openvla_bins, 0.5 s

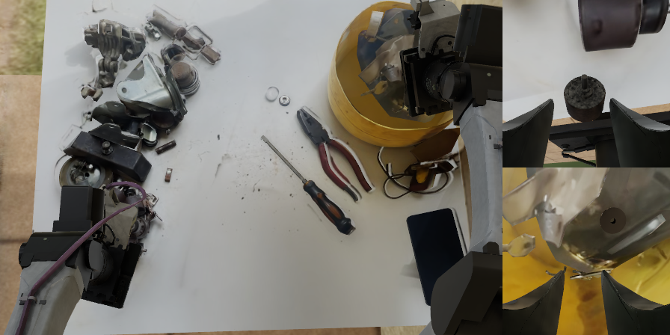R 270 -117 882, -12 -25 96, 97 -25 6, 36. L -246 208 902, -1 27 96, 97 24 -6, 56. Camera 953, 0 -23 -97

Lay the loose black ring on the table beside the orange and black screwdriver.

131 116 136 154 127 147 105 121 113 83 130 128 127 163
